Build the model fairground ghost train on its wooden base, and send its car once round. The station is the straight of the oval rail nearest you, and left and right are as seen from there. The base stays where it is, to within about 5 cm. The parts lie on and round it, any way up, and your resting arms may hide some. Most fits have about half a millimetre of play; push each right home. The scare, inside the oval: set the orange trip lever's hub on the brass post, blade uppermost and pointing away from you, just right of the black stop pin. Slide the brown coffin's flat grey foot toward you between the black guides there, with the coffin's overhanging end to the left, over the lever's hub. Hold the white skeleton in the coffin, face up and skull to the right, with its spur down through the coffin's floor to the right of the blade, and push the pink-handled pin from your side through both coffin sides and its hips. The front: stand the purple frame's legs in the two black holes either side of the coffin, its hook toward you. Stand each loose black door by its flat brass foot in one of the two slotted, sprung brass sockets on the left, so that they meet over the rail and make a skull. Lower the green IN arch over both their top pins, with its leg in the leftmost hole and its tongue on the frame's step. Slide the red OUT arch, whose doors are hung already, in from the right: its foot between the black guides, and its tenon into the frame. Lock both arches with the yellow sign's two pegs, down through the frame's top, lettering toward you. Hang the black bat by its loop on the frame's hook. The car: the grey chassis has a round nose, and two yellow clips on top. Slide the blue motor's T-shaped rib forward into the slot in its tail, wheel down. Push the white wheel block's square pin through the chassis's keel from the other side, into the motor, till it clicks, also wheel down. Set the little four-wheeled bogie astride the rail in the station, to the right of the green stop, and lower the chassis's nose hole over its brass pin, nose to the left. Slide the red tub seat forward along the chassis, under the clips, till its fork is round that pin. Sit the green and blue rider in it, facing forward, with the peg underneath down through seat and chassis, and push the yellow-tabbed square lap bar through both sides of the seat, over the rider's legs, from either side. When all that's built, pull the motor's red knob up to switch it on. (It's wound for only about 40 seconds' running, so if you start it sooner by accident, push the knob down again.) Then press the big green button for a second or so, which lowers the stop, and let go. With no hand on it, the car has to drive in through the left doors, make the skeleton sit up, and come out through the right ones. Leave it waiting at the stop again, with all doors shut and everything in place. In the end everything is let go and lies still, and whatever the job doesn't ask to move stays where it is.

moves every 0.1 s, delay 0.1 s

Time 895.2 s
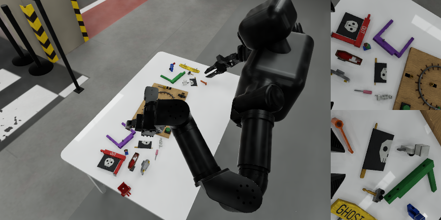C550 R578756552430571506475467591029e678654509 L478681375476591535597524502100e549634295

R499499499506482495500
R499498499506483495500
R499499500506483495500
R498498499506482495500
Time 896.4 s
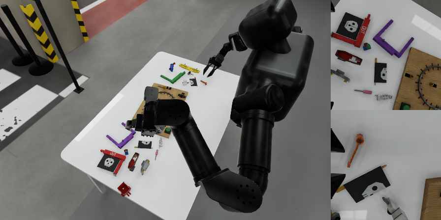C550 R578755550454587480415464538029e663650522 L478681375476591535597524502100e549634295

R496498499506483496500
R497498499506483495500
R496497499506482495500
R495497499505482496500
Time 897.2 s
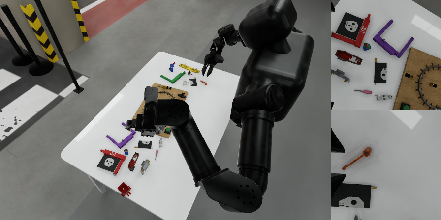C550 R577754549479595478404476484029e650653525 L478681375476591535597524502100e549634295

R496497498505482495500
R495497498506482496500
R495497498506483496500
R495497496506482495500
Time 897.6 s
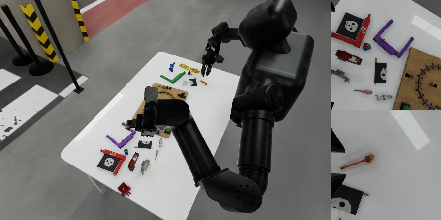C550 R577753548492598483410485458029e642654526 L478681375476591535597524502100e549634295

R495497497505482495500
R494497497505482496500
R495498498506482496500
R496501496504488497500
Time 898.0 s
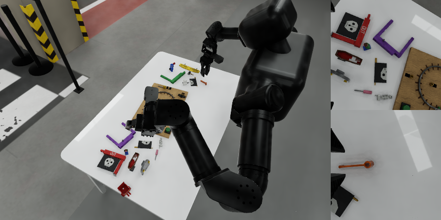C550 R576753548503600491423497436029e636654527 L478681375476591535597524502100e549634295

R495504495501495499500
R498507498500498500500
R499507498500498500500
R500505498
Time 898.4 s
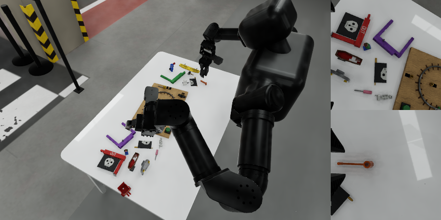C550 R575755547506600494429500429029e633655527 L478681375476591535597524502100e549634295

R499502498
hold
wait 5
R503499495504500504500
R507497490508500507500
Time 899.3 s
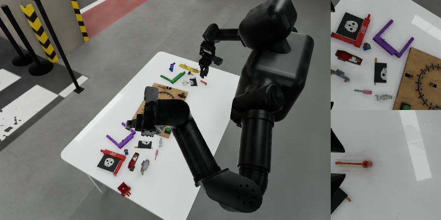C550 R574755546503600496429499429029e638653526 L478681375476591535597524502100e549634295

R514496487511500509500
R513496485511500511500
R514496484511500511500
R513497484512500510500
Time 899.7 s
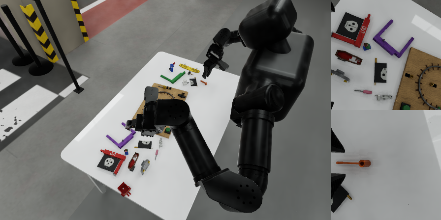C550 R578753543487598513428500431029e655646527 L478681375476591535597524502100e549634295

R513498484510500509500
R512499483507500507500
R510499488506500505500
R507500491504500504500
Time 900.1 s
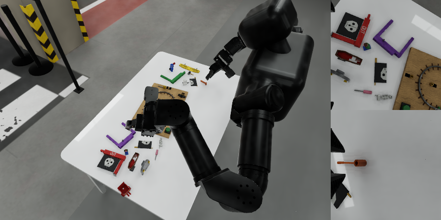C550 R581751539477594525427500431029e663637527 L478681375476591535597524502100e549634295

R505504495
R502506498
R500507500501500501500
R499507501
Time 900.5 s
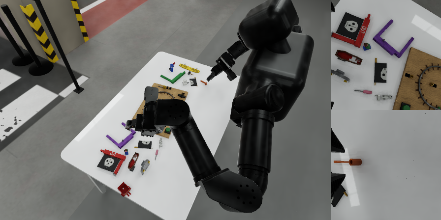C550 R583753537474593527427500431029e665636527 L478681375476591535597524502100e549634295

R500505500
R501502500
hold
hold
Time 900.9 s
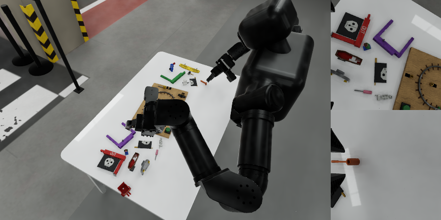C550 R582754537473592527427500431029e665639526 L478681375476591535597524502100e549634295

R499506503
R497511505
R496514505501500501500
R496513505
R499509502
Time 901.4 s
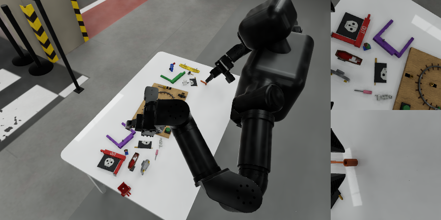C550 R581759539473592528428500431029e665643525 L478681375476591535597524502100e549634295

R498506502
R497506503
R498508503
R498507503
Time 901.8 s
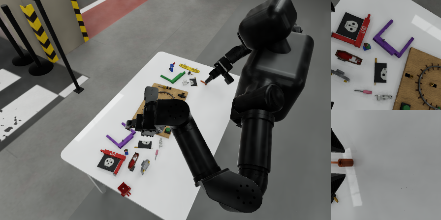C550 R580762540473592528428500431029e664646523 L478681375476591535597524502100e549634295

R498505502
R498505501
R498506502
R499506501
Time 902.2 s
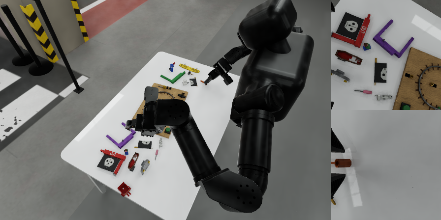C550 R580764541473592529428500431029e664648522 L478681375476591535597524502100e549634295

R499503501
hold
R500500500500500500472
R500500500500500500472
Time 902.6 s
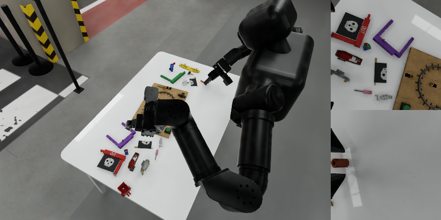C550 R579765541473592529428500431025e664650522 L478681375476591535597524502100e549634295

R500500500500500500480
R500500500500500500489
R500500500500500500489
R500500500500500500489
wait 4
R500493500 L502506506501499499500
R500487500 L504512512503498498500
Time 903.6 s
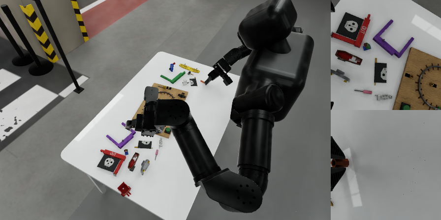C550 R580765541473592528428500431012e664649522 L478681376476591535597524503100e549634295

R495482498 L508519519505497496500
R490480495 L509523523506496494500
R491485495 L506517516504497495500
R483491491501498501490 L506517516505497495500
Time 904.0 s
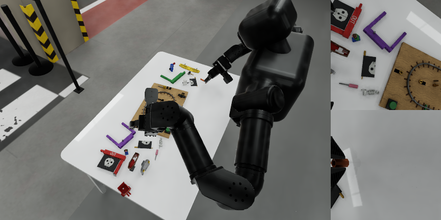C550 R577758539473592528427500431012e663648523 L481689384480589541598518509100e546635297

R475495485501497501490 L507521522507496494500
R468495478500496502490 L509525525508495493500
R468495479500496502490 L508524525508494493500
R467495479500496501490 L509525525509495492500
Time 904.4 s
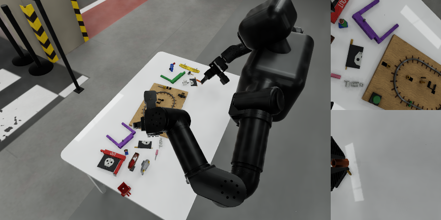C550 R569757533471591528430500428012e661652522 L483697392484586549598509517100e543637299

R468495480500497501490 L508524524509495492500
R468495482500497502490 L509525523508494492500
R469496481501496502490 L509525523508494492500
R469496481501496501490 L509524522508495492500
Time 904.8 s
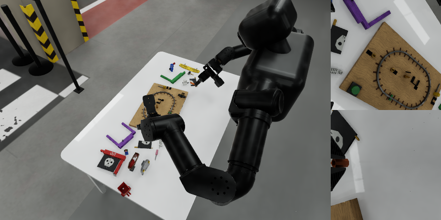C550 R555755524467591527435499424012e653662519 L487707404489579560596494526100e541640301

R469496480500496501490 L508524522509495492500
R468495481501496502490 L508524524509494491500
R469495481501496501490 L509524524509494491500
R469496479500496501490 L509522525509495492500
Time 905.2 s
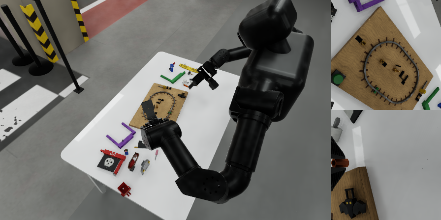C550 R544754517465590526439499421012e646668516 L489715412492573568593482531100e541647304

R468495481500496501490 L509523525509495492500
R470496481501496501490 L509523525509495492500
R470496482501496502490 L509523525509494492500
R470496480500496501490 L509524526509494492500
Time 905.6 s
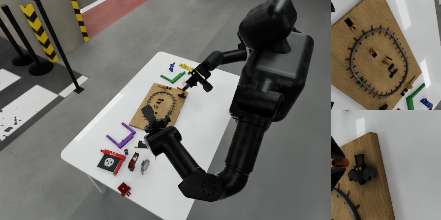C550 R532752508462589524443499418012e636673512 L492724422494565576588468534100e545661310

R470496481501496501490 L509525525509494492500
R469495481501496501490 L509525526509495492500
R470496481501496501490 L510525526508495493500
R469496481501496501490 L509525526508495493500
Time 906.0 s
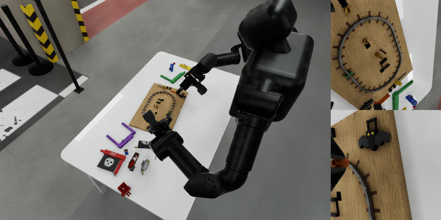C550 R520751500459589523448498414012e625676508 L495734432494555583581454536100e551672318

R469496480500496501490 L509523524507496493500
R469496480500496501490 L508521522506496494500
R470496482501497501490e474503485 L507518521506496495500
R470496481501497501490e473502484 L507516517504498496500
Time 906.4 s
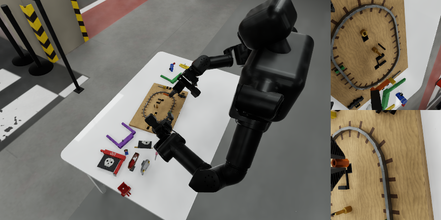C550 R508749492457588521453498412012e614677504 L498742442492547588574444536100e555681327

R470496480500497501490 L505513513503499497500
R471496483501497501490 L503509511503498498500
R483498490 L503506507
R486498491500498500490 L502502504
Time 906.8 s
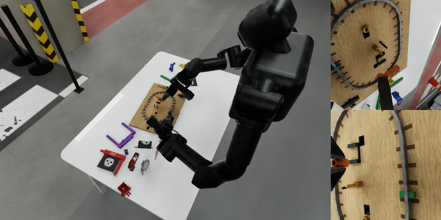C550 R497748484455587520457498410012e604677498 L500747446492543590571440536100e557684332

R485499491
R483497490500498501490 L501500502
R487498492
R491499495 L502500501
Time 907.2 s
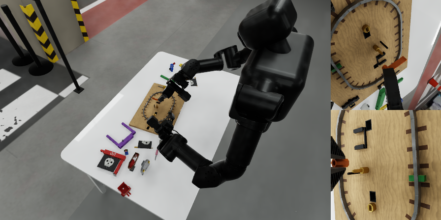C550 R491747480454587519459498409012e598675495 L500748447491543590571439536100e558685332

R494499496 L501499501
R496502498
R496505499e495495503
R496506498e494494503
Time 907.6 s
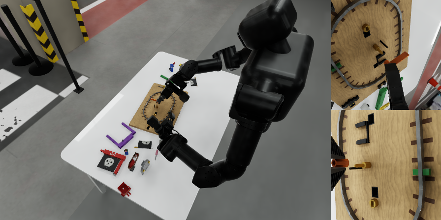C550 R489748479454587518460498409012e596675493 L500748447491543590571439536100e558685333

R497506501
R497506500501499500490
R498503499
hold
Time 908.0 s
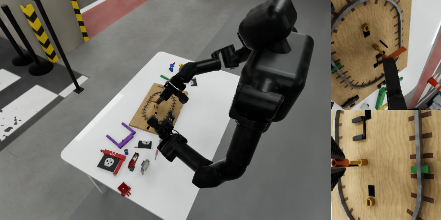C550 R488751478454587519461499408012e595673494 L500747447492543590571439536100e558685333

hold
hold
R498500502
R497500503501501501490
R498500502
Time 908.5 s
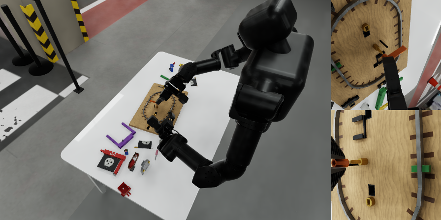C550 R487750479453586519460499408012e594673494 L500747447492543590571439536100e558685333

hold
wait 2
R501502499
R501504499
R501506499
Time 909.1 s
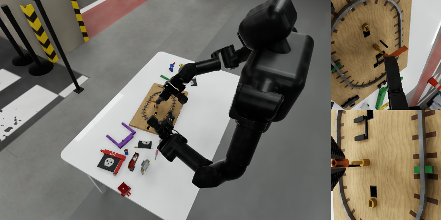C550 R487751478453586520460499408012e594674493 L500747447492543590571439536100e558685333

R500506500
R500506500
R500506500
R500504500
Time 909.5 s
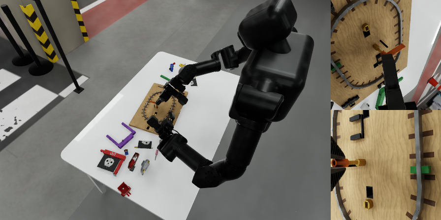C550 R487753478453586520460499408012e594674493 L500747447492543590571439536100e558685333

Re499497504
Re499497504
hold
hold
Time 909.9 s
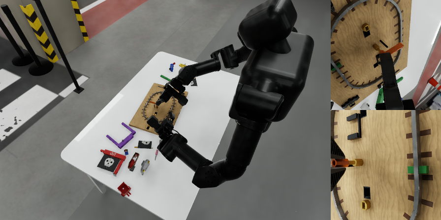C550 R487754478453586520460499408012e594673493 L500747447492543590571439536100e558685333

hold
R500502500
R500504500
R500506500
R500506500
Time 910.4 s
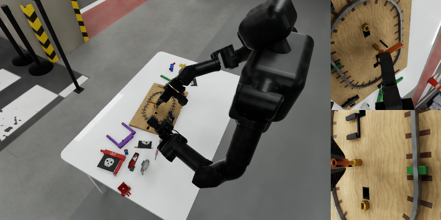C550 R487755478453586520460499408012e594673493 L500747447492543590571439536100e558685333

R500506500
R500506500
R500504500
hold
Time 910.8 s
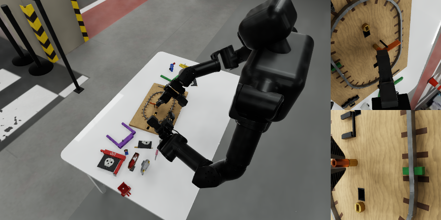C550 R487757478453586520460499408012e593674492 L500747447492543590571439536100e558685333

hold
hold
R500500500500500500514
R500500500500500500510
R500500500500500500508
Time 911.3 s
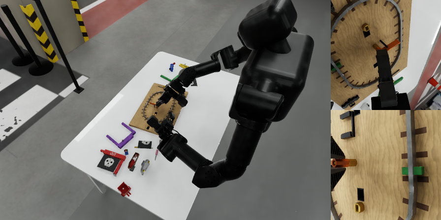C550 R487757478453586520460499408016e593674492 L500747447492543590571439536100e558685333

hold
hold
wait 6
R503495499 L496500493498499500500
R506489497 L492501486496498500500
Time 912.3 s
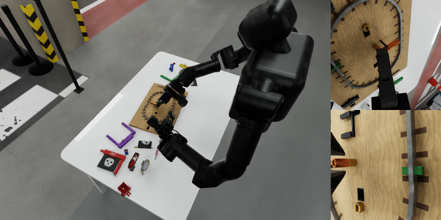C550 R487757478453586520460499408021e594674493 L500748447492543590571439536100e558684332

R510481496 L484500475493496500500
R512476496 L480499469490495499500
R508484498 L485498479494497500500
R507491504 L485497479493497500500
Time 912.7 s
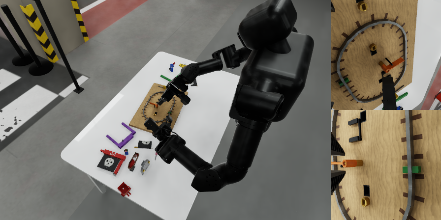C550 R491749477453586520460499408021e598674496 L494748437488553584568443546100e557682327

R511494510 L484500472490495499500
R511493512 L479497470490494500500
R506495506 L481498471489494499500
R502498502 L481499468487494499500
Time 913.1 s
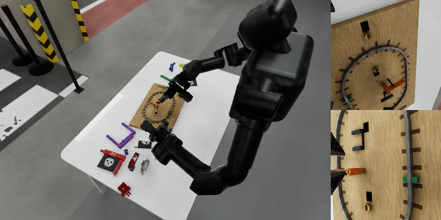C550 R494747480453586520460499408021e600674499 L490749427484564575564448557100e555679324

L481497473489495500500
L481496474490495500500
L480498471488494500500
L481497475490495500500
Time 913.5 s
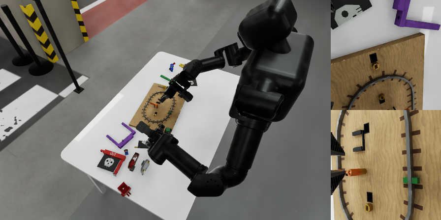C550 R494747480453586520460499408021e601674499 L484750415480576562558458570100e553677323

Re500497505 L482496476490495500500
Re499497504 L480498470487493499500
L482497476490494500500
L482496477491495500500
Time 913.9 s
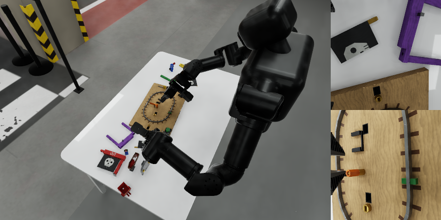C550 R495747480453586520460499408021e601673500 L478750404477586546551471581100e549676324

L482499471489494499500
L480497474490494499500
L482497475491495499500
L481498471490494499500e484491501
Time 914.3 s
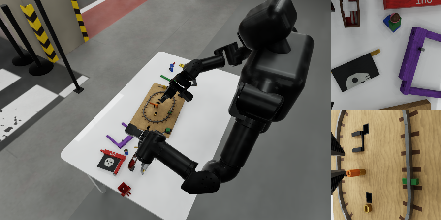C550 R495747480453586520460499408021e601673500 L472750393476592531545483588100e545676326

L480498471489494500500e483488499
L483499473491496500500
L488500480494497499500
L489500482494497499500
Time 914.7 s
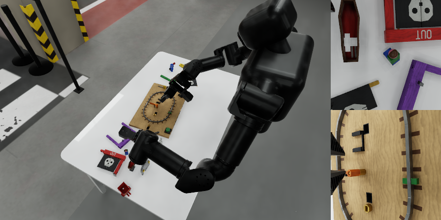C550 R495747480453586520460499408021e601673500 L465750381476596515538495592100e539672327

L491500487496498500500e490489496
L493499491497498500500e491488493
L496500491497499500500
L496503497
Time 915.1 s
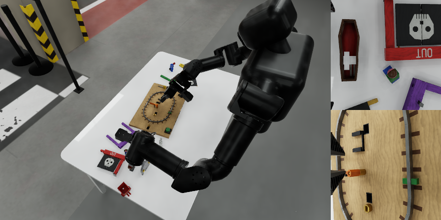C550 R495747480453586520460499408021e601673500 L463750377476597510536499593100e537670326

L495505497
L495505497
L495505497499499500500
L495506497e494494499
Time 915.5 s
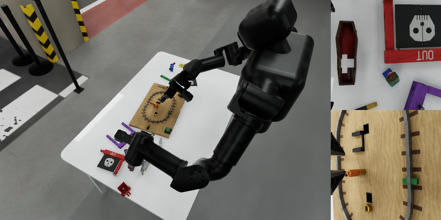C550 R495747480453586520460499408021e601673500 L462752376476597509536500593100e536669326

L497504498e495493497
L498501497
hold
hold
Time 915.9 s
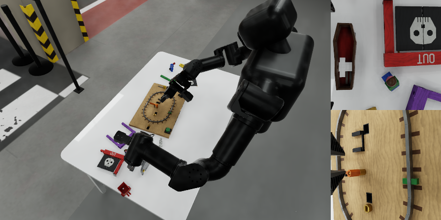C550 R495747480453586520460499408021e601673500 L461753376476597509536500593100e534668326

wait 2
L498505500
L496511501
L496514501499500499500
L496514502
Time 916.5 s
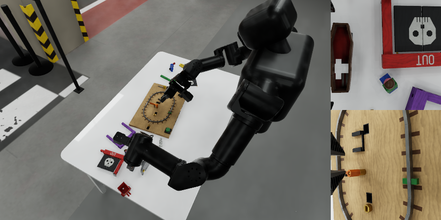C550 R495747480453586520460499408021e601673500 L460756376476597509536500593100e534668327

L497508501
L499507501
L498507502
L499509502
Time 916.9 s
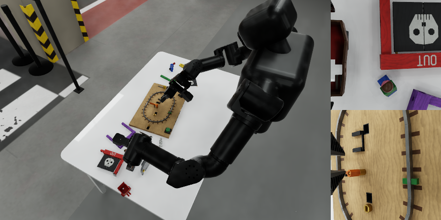C550 R495747480453586520460499408021e601673500 L459760376477597509536500593100e532668329

L498508501
L499506501
L499506501
L498507501
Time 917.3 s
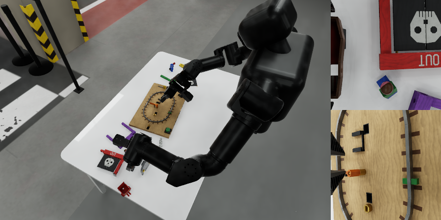C550 R495747480453586520460499408021e601673500 L458762377477597509536500593100e532669331

L499506501
L499502501
hold
L500500500500500500460
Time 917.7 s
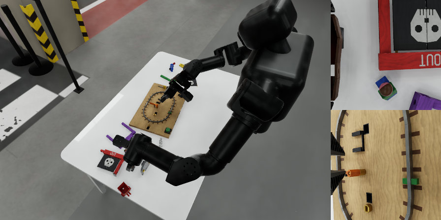C550 R495747480453586520460499408021e601673500 L458764377477597509536500593100e532669332

L500501500500500500460
L500501500500500500460
L500501500500500500460
L500501500500500500460
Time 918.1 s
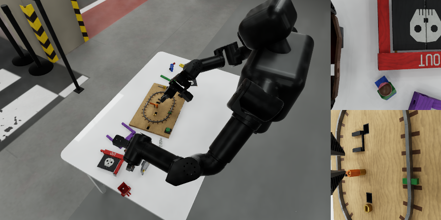C550 R495747480453586520460499408021e601673500 L458764377477597509536500593096e532669332

hold
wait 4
R503493499498502500518 L501494500
R506486498496504500518 L500488500
R509477496491507500514 L501478504501501501490
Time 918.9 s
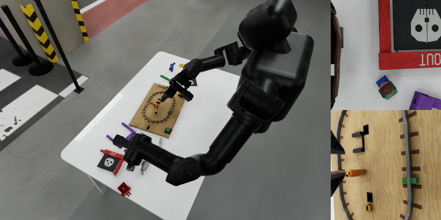C550 R496744480454587519457497410033e602673501 L459763377478597508536500593096e532669331

R512472494488510499506 L502472507501502502490
R511473496488511500500 L511477517503507504490
R509477495489510500500 L517483524505511506490
R509483497491508500500 L519488523504511505490
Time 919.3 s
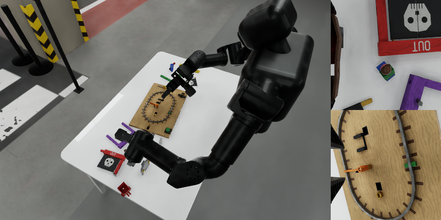C550 R501734478458590511445484418038e606674502 L463754383474595514544499590096e535668326

R508483496490508500500 L518487523504511506490
R510483496488510499500 L518486526505513507490
R507486497491508500500 L516489520504510505490
R507486498490508500500 L517490520503511505490
